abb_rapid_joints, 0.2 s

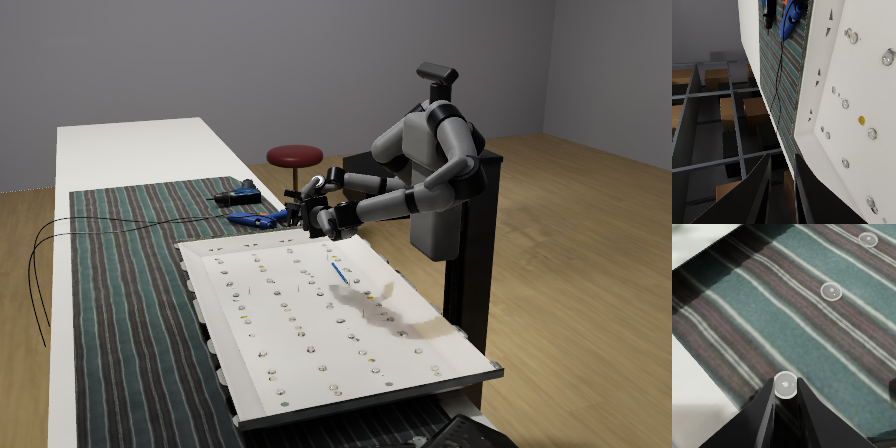R joints 44 31 50 -135 7 26 -76, 327 -343 13, 56 51 -65, 68 -73 1, 14. L joints -45 64 -56 -109 -42 -41 7, 405 46 198, 19 -93 -30, -6 30 -95, 15. Camera 913 1702 812, -32 -88 -34, -94 34 0
T_ROB_R: MoveAbsJ [43.5,31.3,50.1,-135.2,6.6,25.5,-75.5], vmax, fine, tool0;
T_ROB_R: g_MoveTo 14.1;
T_ROB_L: MoveAbsJ [-44.7,63.6,-56.3,-109.3,-42.3,-40.9,6.9], vmax, fine, tool0;
T_ROB_L: g_MoveTo 14.7;

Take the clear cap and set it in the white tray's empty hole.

T_ROB_R: MoveAbsJ [43.5,31.3,51.1,-136.1,7.1,26.4,-76.6], vmax, fine, tool0;
T_ROB_R: g_MoveTo 8.3;
T_ROB_L: g_MoveTo 14.6;
